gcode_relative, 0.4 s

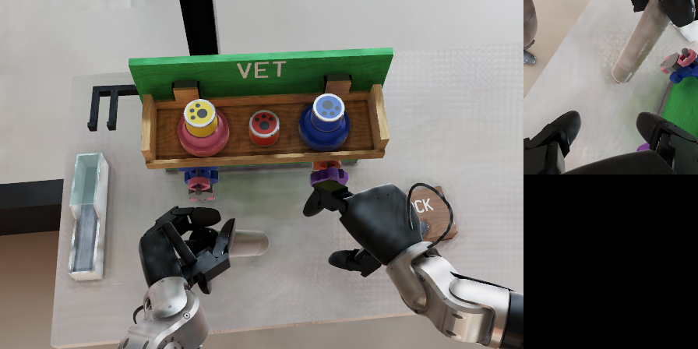R 279 -45 115, 15 57 -81, 80 41 44, 54, tips -14 50 130, -16 114 128, -47 42 59. L 297 85 148, 60 -79 -14, 70 60 -39, 17, tips 7 65 125, 3 83 123, 45 42 55. Camera 51 56 776, 43 -4 -90, -10 -100 0

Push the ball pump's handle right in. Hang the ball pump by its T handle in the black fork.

T1 G91 G1 X0.9 Y24.2 Z-13.0 A9.7 B11.1 C-5.2 S60.4
T2 G91 G1 X-3.3 Y-14.1 Z-0.7 A-1.2 B0.9 C-1.6 S0.0
